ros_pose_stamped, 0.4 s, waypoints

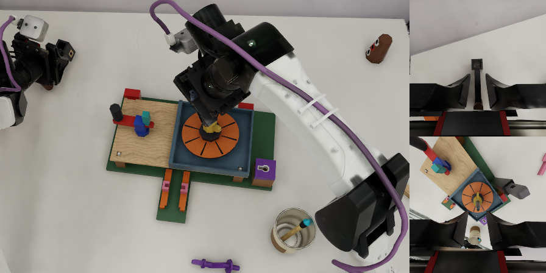R 383 -27 173, 29 24 -93, 65 -76 0, 48. L 596 331 44, 89 -33 -32, -35 -93 -1, 41. Camera -12 22 863, 44 -4 -90, -1 -100 4
right_pose: {position: {x: 0.3829, y: -0.0265, z: 0.1731}, orientation: {x: -0.920, y: -0.340, z: -0.181, w: 0.065}}
right_gripper: {position: 0.0484}
left_pose: {position: {x: 0.5957, y: 0.3312, z: 0.0444}, orientation: {x: 0.797, y: -0.148, z: 0.576, w: 0.103}}
left_gripper: {position: 0.0407}

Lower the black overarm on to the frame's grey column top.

right_pose: {position: {x: 0.3829, y: -0.0265, z: 0.1730}, orientation: {x: -0.920, y: -0.340, z: -0.181, w: 0.065}}
right_gripper: {position: 0.0499}
left_pose: {position: {x: 0.5948, y: 0.3319, z: 0.0385}, orientation: {x: 0.807, y: -0.139, z: 0.565, w: 0.098}}
left_gripper: {position: 0.0401}
